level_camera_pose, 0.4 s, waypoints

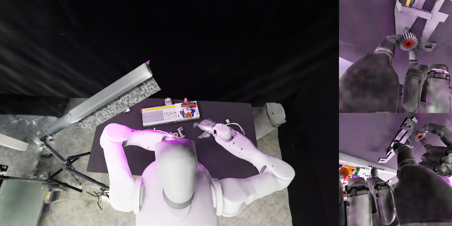R 184 1178 379, -26 96 -3, 32 6 -95, 57, tips -51 -63 200, -49 -133 201, -26 -79 97, -5 -80 91, 14 -85 82. L 95 1237 279, 3 97 24, 100 -3 0, 26, tips -42 84 192, -42 122 193, -22 83 95, -3 85 90, 15 90 78. Camera 1301, -1 91 40, 100 1 0
R546795345474596497532506405057t500500500i500500500m500500500r500500500l500500500 L524809320503597524600497500026t500500500i500500500m500500500r500500500l500500500

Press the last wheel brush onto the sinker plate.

R546795345474596497532506405059i500501500 L524815319503597524600497500000
